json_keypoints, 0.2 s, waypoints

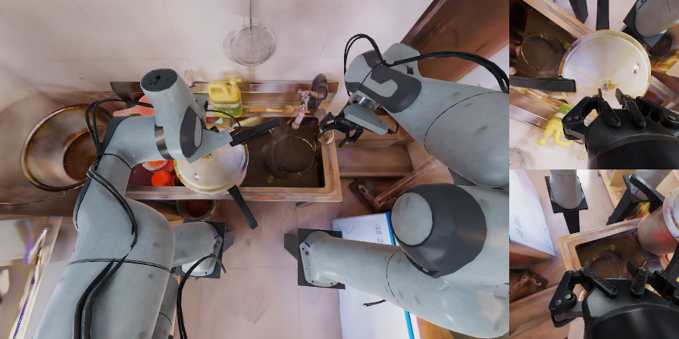R 415 -243 235, -43 30 -85, 29 94 19, 87. L 334 229 285, 0 1 -100, -58 81 1, 38. Camera 83 20 911, 28 4 -96, 7 -100 -2
{"right": {"points": [466.4, -279.5, 337.1, 399.6, -293.7, 224.8, 430.7, -193.2, 244.6]}, "left": {"points": [334.1, 227.7, 405.5, 316.9, 252.2, 285.7, 350.5, 205.0, 285.2]}}

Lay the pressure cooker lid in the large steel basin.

{"right": {"points": [466.4, -279.5, 337.0, 399.5, -293.9, 224.7, 430.6, -192.9, 244.7]}, "left": {"points": [335.1, 226.8, 397.9, 319.7, 248.8, 278.1, 349.9, 206.5, 277.8]}}
